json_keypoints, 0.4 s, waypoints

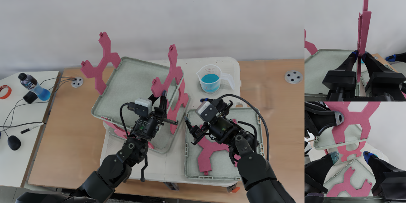R 366 -101 232, 64 72 -27, 76 -64 11, 66. L 398 -9 285, 96 -29 1, -29 -96 1, 8. Camera -3 -203 993, 44 27 -86, 14 -96 -23
{"right": {"points": [289.2, -187.8, 263.9, 333.2, -74.1, 227.0, 398.6, -128.5, 236.4]}, "left": {"points": [283.5, 26.0, 283.8, 394.3, -22.0, 285.3, 402.3, 4.5, 285.1]}}

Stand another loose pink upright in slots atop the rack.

{"right": {"points": [288.9, -187.3, 264.0, 333.3, -73.6, 227.1, 398.6, -128.5, 236.3]}, "left": {"points": [283.5, 25.0, 280.8, 395.4, -19.4, 281.0, 401.2, -0.3, 280.9]}}
